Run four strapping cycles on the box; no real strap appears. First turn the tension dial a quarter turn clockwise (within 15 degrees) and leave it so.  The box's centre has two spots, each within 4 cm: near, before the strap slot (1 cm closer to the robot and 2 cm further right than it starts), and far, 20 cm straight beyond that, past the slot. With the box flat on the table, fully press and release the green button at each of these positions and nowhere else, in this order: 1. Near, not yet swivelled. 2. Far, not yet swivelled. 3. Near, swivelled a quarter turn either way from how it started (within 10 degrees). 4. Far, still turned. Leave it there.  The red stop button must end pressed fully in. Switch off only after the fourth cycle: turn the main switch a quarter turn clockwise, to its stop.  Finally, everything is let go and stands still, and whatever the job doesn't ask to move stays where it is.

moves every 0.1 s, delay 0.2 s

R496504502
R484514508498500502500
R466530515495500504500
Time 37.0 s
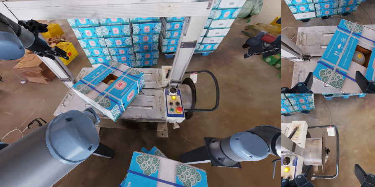C553 R642581363502586551600500495088 L380586380506588548599499490087

R443549522491501507500
R421569524487502509500
R401587521484503509500
R418572514486502507500
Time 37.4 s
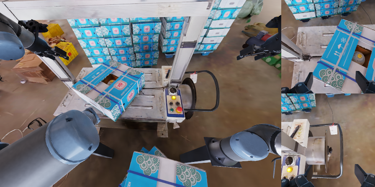C553 R633589367499589546600504495088 L380586380506588548599499490087

R408582506485503506500
R401590494483504505500
R421573492486503503500
R414583481485504502500
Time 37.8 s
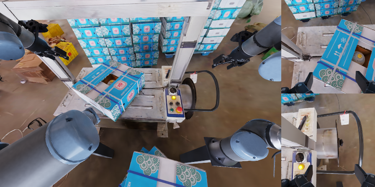C553 R611608370494594535599509491088 L380586380506588548599499490087

R413588469484505500500
R432570473488504499500
R431575464487504498500
R437574458488505496500
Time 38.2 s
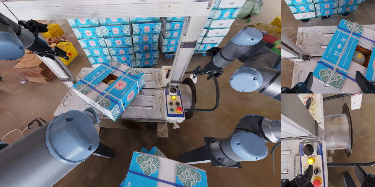C553 R590628366494597523599510487088 L380586380506588548599499490087

R442573453489505495500
R450566454490505495500
R464551462493504496500
R477534474495502497500
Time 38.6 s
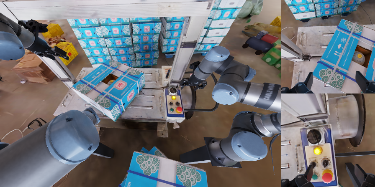C553 R577643357497599515598506483088 L380586380506588548599499490087

R487520484497501498500
R493511492
R497505496
R498503498
